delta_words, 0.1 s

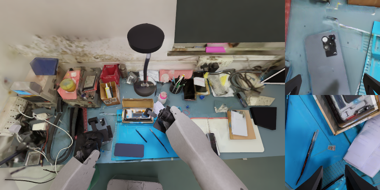R 96 663 129, -7 100 4, 48 0 88, 32. L -244 690 99, -15 83 53, 97 1 26, 89. Base. Head 0 63. Camera 760, 0 90 43, 100 0 0

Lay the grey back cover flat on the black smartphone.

R right 0 close 1 L left 12 down 14 away 4 ccw 9 tipright 1 open 1 B500500500
